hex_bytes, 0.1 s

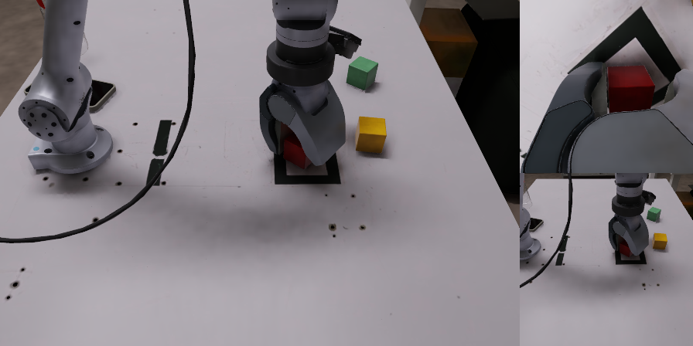R 59 448 494, 1 100 0, 77 -1 -63, 65. Camera 473, 0 72 69, 100 0 0

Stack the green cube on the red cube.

8218017657F98057F659F
